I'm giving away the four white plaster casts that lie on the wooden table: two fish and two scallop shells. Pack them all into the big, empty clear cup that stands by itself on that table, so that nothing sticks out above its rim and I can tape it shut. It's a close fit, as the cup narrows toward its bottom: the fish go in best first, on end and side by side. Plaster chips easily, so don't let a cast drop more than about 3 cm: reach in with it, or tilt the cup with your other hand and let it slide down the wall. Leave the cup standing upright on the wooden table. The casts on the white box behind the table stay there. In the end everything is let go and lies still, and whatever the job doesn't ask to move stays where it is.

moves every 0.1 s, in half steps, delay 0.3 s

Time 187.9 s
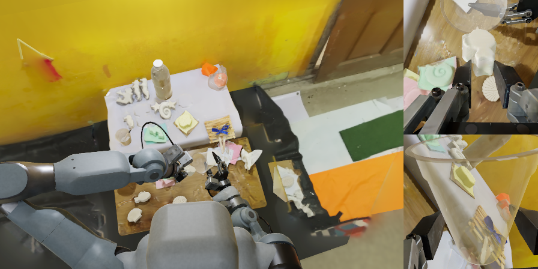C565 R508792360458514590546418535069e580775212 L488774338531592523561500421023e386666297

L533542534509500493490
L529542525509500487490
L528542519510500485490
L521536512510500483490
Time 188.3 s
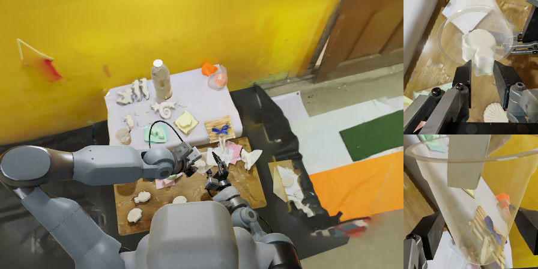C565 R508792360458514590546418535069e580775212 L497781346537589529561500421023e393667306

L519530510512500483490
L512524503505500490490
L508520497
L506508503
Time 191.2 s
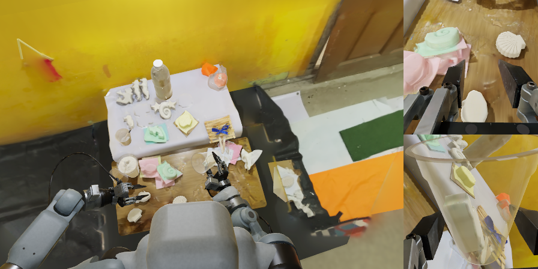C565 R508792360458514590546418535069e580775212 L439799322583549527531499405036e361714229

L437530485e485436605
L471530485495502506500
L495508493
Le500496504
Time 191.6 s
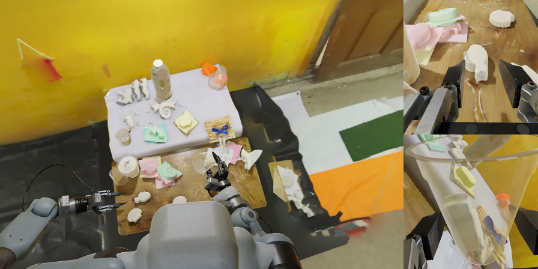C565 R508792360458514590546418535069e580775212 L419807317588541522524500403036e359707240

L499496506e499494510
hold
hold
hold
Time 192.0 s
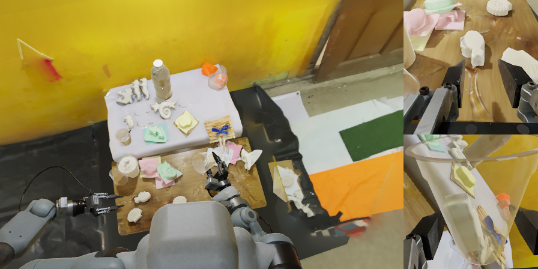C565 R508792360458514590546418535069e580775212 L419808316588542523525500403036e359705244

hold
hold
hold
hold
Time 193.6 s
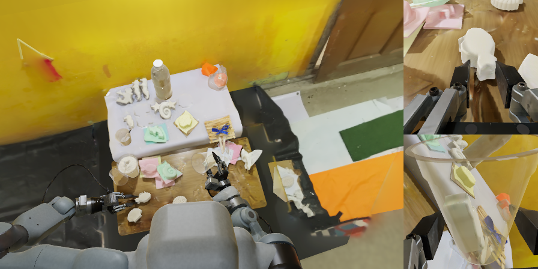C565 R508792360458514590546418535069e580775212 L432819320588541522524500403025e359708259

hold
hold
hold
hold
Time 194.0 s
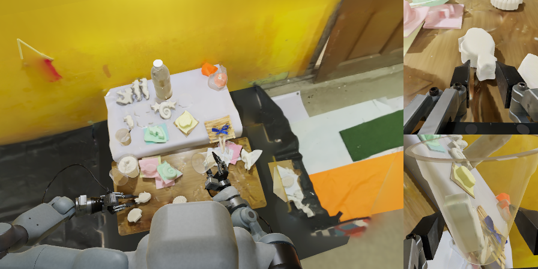C565 R508792360458514590546418535069e580775212 L432819320588541522524500403025e359708259

L502474498
L506448499500500504490
L544420519497494510490
L583406535497490514490
L610394540497490512490
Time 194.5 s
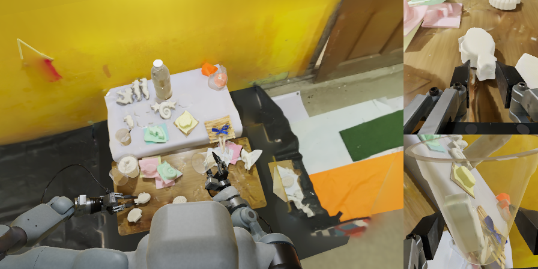C565 R508792360458514590546418535069e580775212 L431816318587544521525498403025e359707253

L615398538497490514490
L613402536494490515490
L613402532494490517490
L611406530494490517490
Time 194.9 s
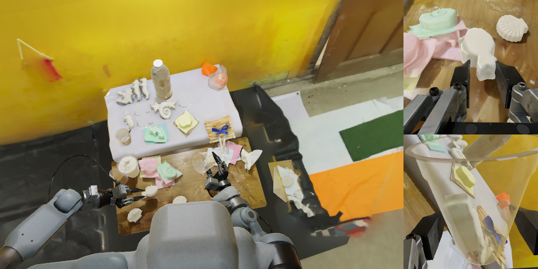C565 R508792360458514590546418535069e580775212 L446801325578557526535495406025e359706239

L614406526494492517490
L608410526494492519490
L606410527494492519490e515474646
L594420524496494518490e529462646
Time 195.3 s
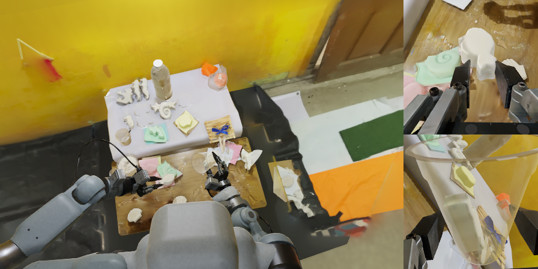C565 R508792360458514590546418535069e580775212 L466785333566570529546492412025e359704249

L586430521497496514490
L545460515499498510490
L511484513
L496500504
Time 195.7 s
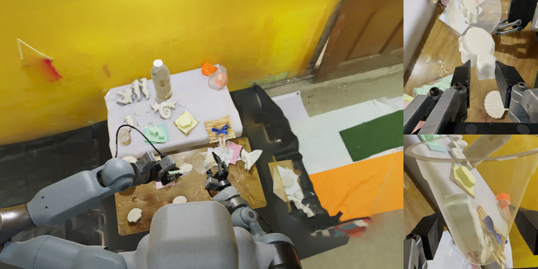C565 R508792360458514590546418535069e580775212 L485770337555579527553492416025e362697272

hold
hold
hold
L519514514
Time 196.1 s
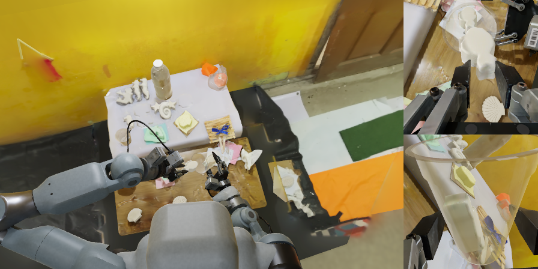C565 R508792360458514590546418535069e580775212 L486768338553580528553494415025e366692281

L535528526500502498490
L545542531500504496490
L544546537500504496490e543480569
L543548533e547474569
L536542536500502500490
L531536531502500496490
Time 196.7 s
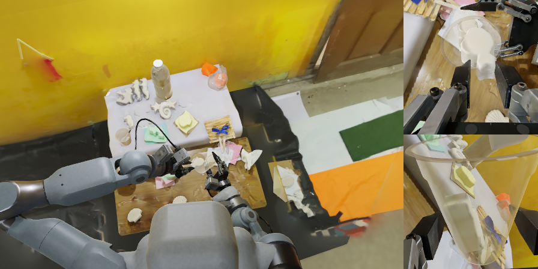C565 R508792360458514590546418535069e580775212 L495774344556578527551493414025e371691291

L527536525
L524534519500500498490e529498533
L522526518502502496490e527494529
L511518513
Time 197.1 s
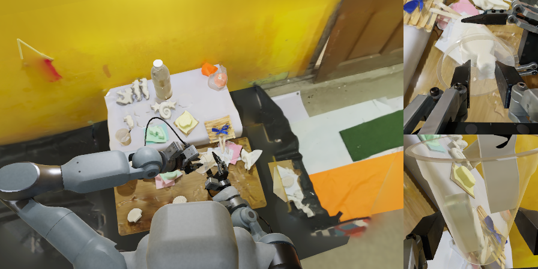C565 R508792360458514590546418535069e580775212 L502782350557577528550494414025e379690301

L507514509
L506508503
L504504502
hold
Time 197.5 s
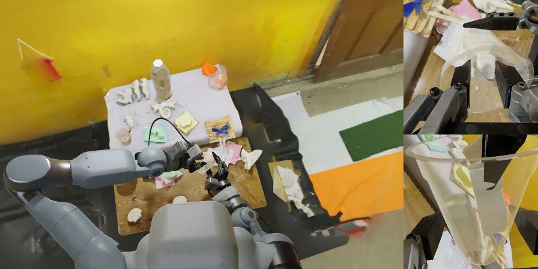C565 R508792360458514590546418535069e580775212 L505786352559576528550494413025e382690306

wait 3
L500500502500500500514
L500500502500500500507
L500500500500500500505
hold
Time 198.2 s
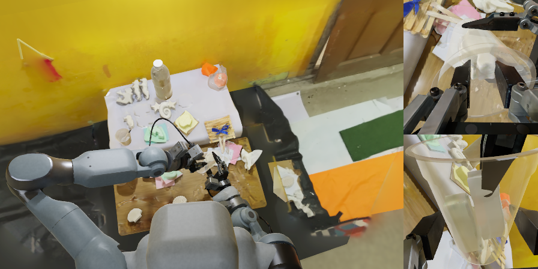C565 R508792360458514590546418535069e580775212 L506786353559576528550494413025e383690306

hold
hold
L483480488
L464460476
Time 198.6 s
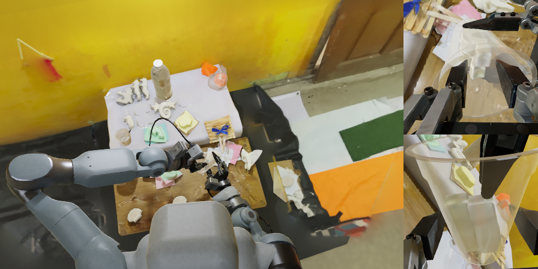C565 R508792360458514590546418535069e580775212 L506786353559576528550494413031e382690305

L448448464
Re521498512 L440452455500500502500
R497506475484494516490e528484497 L424488440498496504507
R491510453468490533490 L415520429495494506507
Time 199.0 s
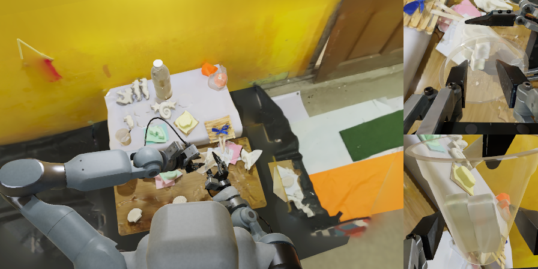C565 R508792360458514590546418535069e581774211 L499780349559576529550494414031e376689297

R494512439462490540490 L407544414491492509512e448522388
R495510437459490542490 L408540416493494509509e453530374
R495514435457488542490 L406540416493494507512
R497514435459488542490 L408540418493492507509
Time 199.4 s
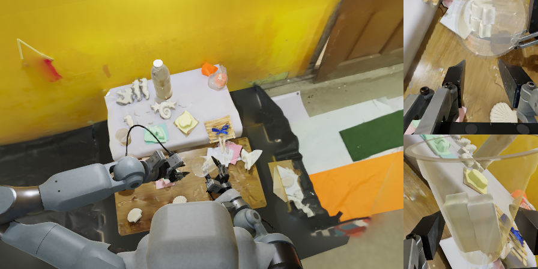C565 R506794352449521583558437552069e585771209 L481782338553579530554495416039e365692276

R497516435459490542490 L410540418493492507513
R497520435457490542490 L412538418493492505509
R499538452469492531490e519482494 L402540419489486511511
R503556468480494518490e514494503 L388542418488486517507e533456365
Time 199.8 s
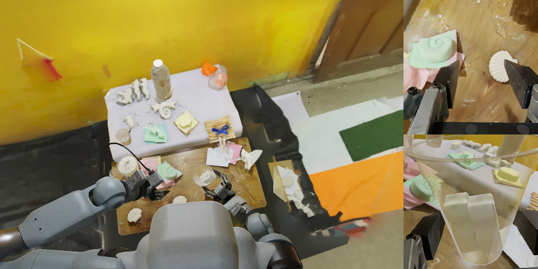C565 R503796339434526571567477571069e588765203 L462790323547583530557497418052e360701246

R502560482487496507490 L378542421486482521505
R501552494494500501490 L387536432486480521500
R498534500 L411526450488484517500
R498528498 L430520460488488515500
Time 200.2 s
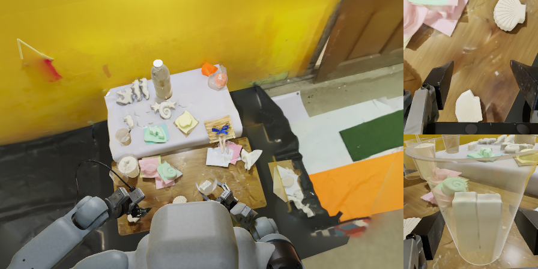C565 R503804331427526563566500576069e589762202 L440798308536589528566498425063e363701220

R500514500 L462510480493492507500e506466497
R500508500 L485504490
hold
hold
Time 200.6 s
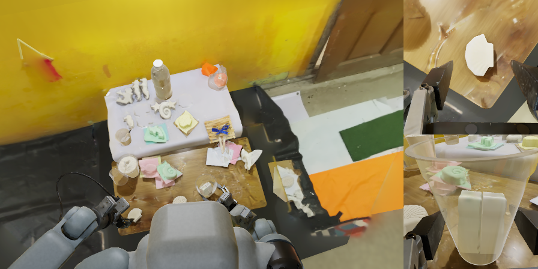C565 R503809331427526564566500575069e589763202 L426802301524594525572500431063e367693211

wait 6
L506526505
L511552507500498502500
L516562504
L516556504e475510566
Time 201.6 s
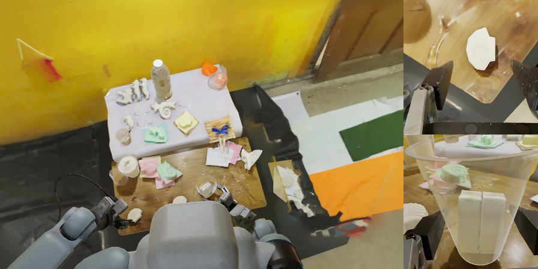C565 R503809331427526564566500575069e589763202 L426803302524594526573500432063e367693213

L511550507e479510564
L509548507
L506528505500500500460
L502512498498500500460
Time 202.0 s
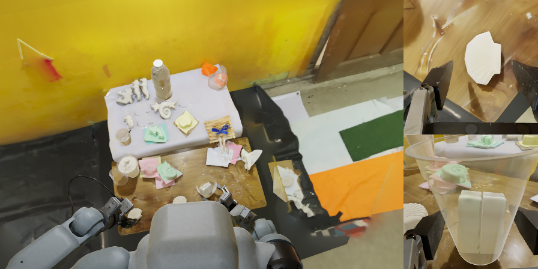C565 R503809331427526564566500575069e589763202 L428815303523594525574500432063e362696223

L500502498500500500460
L500502498500500500461
L500502498500500500461
L500502498500500500461
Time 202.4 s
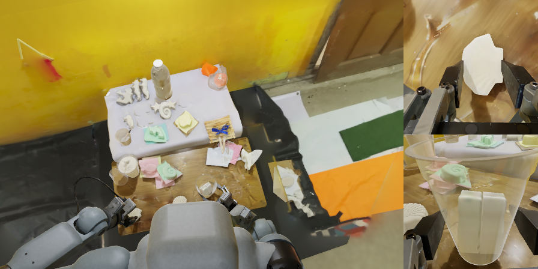C565 R503809331427526564566500575069e589763202 L429818304523594525574500432040e361698228

L502474500
L506444503
L547424535
L554440544504500500490e489480569
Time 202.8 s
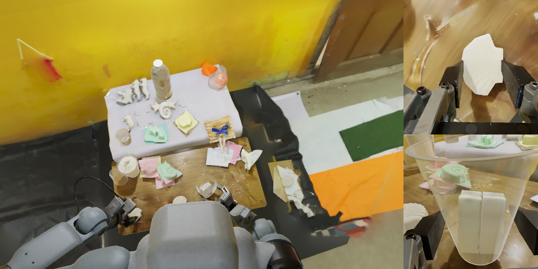C565 R503809331427526564566500575069e589763202 L429817303523594524574499433040e361697229

L555458534e488478579
L546470523e492480574
L582456539500504498490e493482618
L563464531e501468605
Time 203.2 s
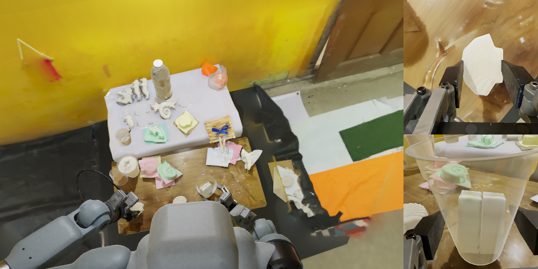C565 R503809331427526564566500575069e589763202 L434806309522594526575501434040e361693234

L589446550500502498490e517432659
L620430567e548392710
L652420579e585368742
L685420574500508496490e620368752
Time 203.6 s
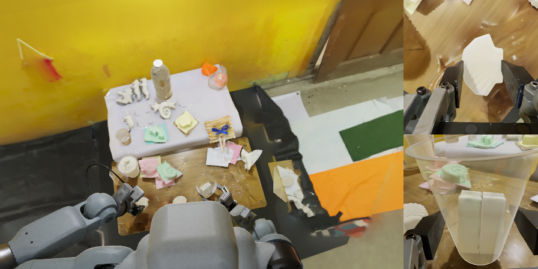C565 R503809331427526564566500575069e589763202 L440801314521594526576501435040e363685250

L698426565500508496490e642388728
L687444542500508496490e648420679
L652460528502506498490
L633474516
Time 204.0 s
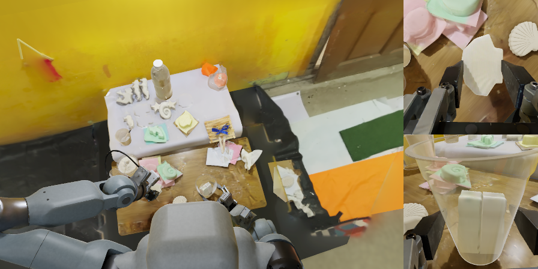C565 R503809331427526564566500575069e589763202 L465788326521594525577500436040e377666280

L635476512
L614482506
L594482508504500498490
L552490506e531516529
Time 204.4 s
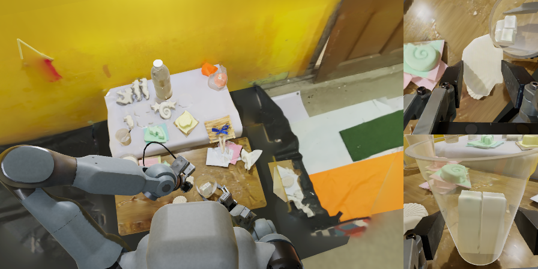C565 R503809331427526564566500575069e589763202 L493782329522594525576499435040e403656305

L520494502e500520516
hold
hold
hold
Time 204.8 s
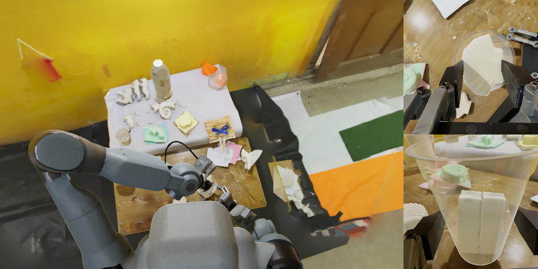C565 R503809331427526564566500575069e589763202 L505780330522594526576500435040e415655312

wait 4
L502528500495506506490
L504556500493512511490
L504570502493512513490
L504568504495510512490e519570548
L502554504497504506490e496576542
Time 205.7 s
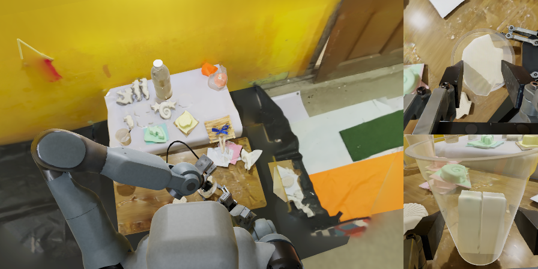C565 R503809331427526564566500575069e589763202 L505785330520595523572501431040e417660316

L504542498
L502526500
L498520502
L498512502e489528509
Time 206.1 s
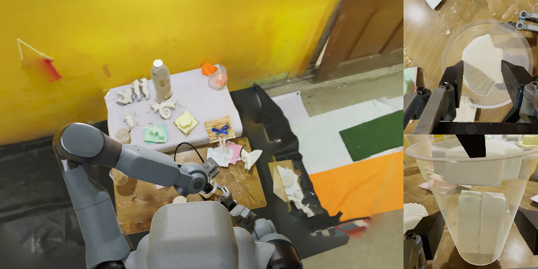C565 R503809331427526564566500575069e589763202 L506796330517596520569503428040e420669323

L500506502e487524507
hold
hold
hold
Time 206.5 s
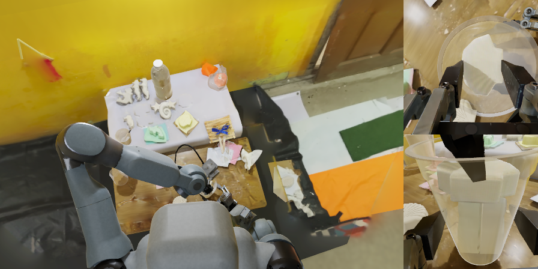C565 R503809331427526564566500575069e589763202 L505799330516597520569503428040e420673325

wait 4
L498500500
L498502502
L498502502498500500514
L498502500498500500507e490512501
L498500500500500500505e492512501
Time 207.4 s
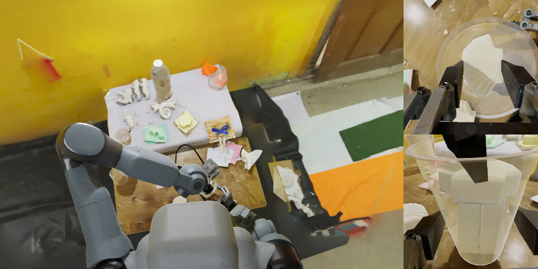C565 R503809331427526564566500575069e589763202 L506798331516596521569504428040e419675325

hold
hold
hold
L498472498
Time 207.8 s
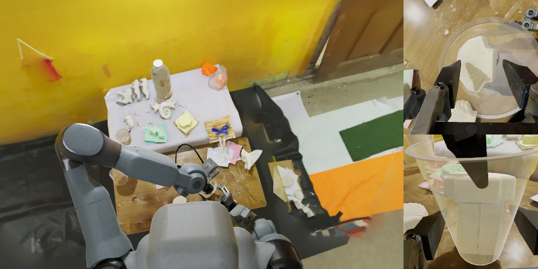C565 R503809331427526564566500575069e589763202 L505799331516597520569503428046e418676325

L496444498
L497416492502504498510
L496406479502506496510
L472434461505514492529
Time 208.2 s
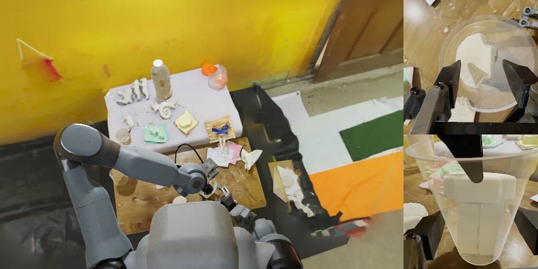C565 R503809331427526564566500575069e589763202 L505794330516597519569503428046e415673322

L447468448505520488524
L418530443501516494516
L406572454498510496505e415536453
L402594453494506497500e423540452
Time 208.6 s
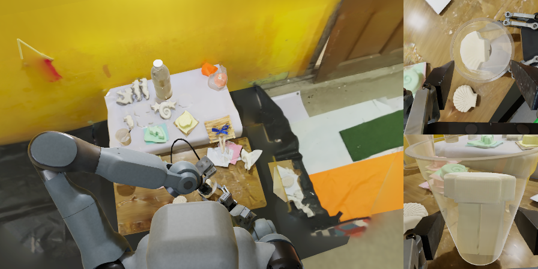C565 R503809331427526564566500575069e589763202 L500780325523595521563502422073e403667313

L398594459496504500500
L415582463496504500500
L428570462494502499500
L460538480e482502478
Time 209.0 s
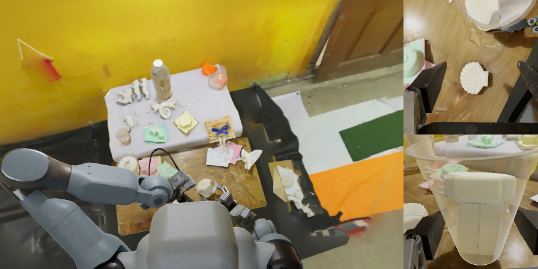C565 R503809331427526564566500575069e589763202 L482795319528594521557502418077e386674303

L483516486e504486498
hold
hold
hold
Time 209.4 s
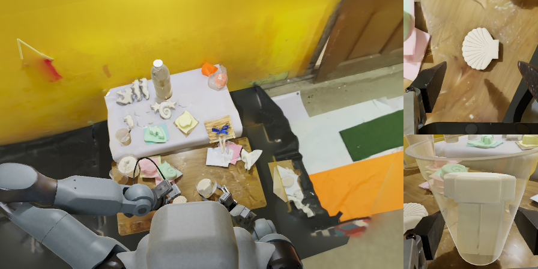C565 R503809331427526564566500575069e589763202 L473804315529594519556499417077e378680296

hold
L508526503502502500500
L514552503
L514562503
L513558507
L515552512
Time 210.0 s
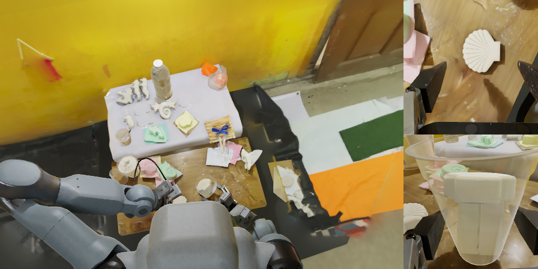C565 R503809331427526564566500575069e589763202 L474808315529594520555500417077e381682301

L513548511
L507528509500502500460
L501510506500502500460
L500502504500500500460
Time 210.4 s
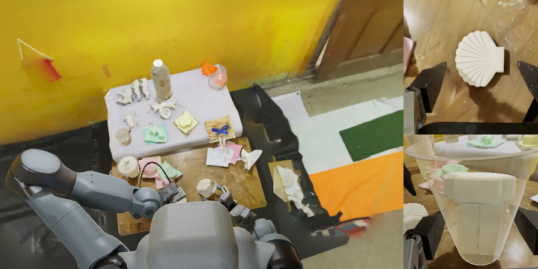C565 R503809331427526564566500575069e589763202 L477819316529594519555500417077e386688309

L500502502500500500460
L500502502500500500460
L500502502500500500460
L498472502
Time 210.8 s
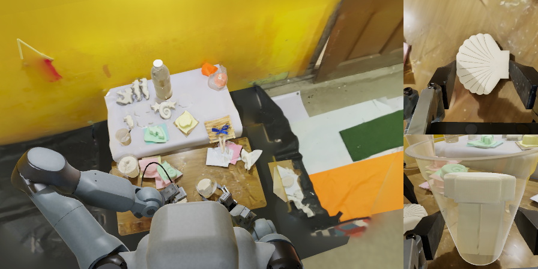C565 R503809331427526564566500575069e589763202 L478820316529594519555500416054e387690310

L498444504
L505402511
L504380515
L507366525
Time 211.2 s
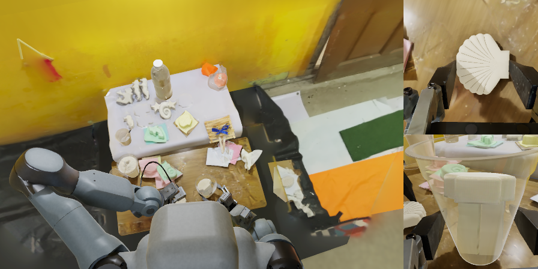C565 R503809331427526564566500575069e589763202 L477815317528594518555499417054e385685307

L507364527e500390424
L543384535e547386471
L568408541506500501490
L602456545
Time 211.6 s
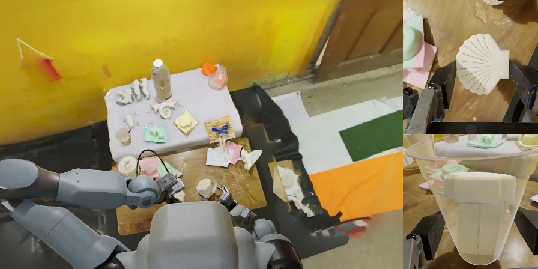C565 R503809331427526564566500575069e589763202 L477791319529594517555497417054e384670298

L618492547e638456585
L603512531e629472576
L581510529
L544504517
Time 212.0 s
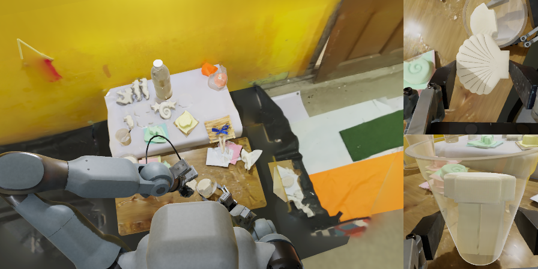C565 R503809331427526564566500575069e589763202 L496781326529594518556499417054e399656302

L517500508
hold
hold
hold
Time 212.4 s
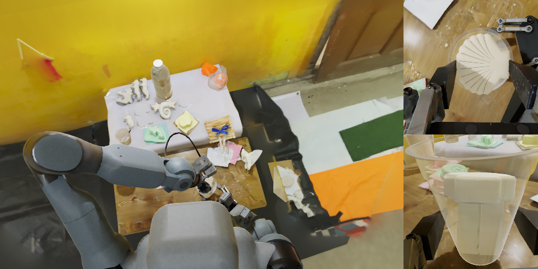C565 R503809331427526564566500575069e589763202 L506782329529594519555500417054e414654311

L502520502500498500490
L504540504
L500554500
L500554500500498502490
L498544500e499548532
L498534500e487548525
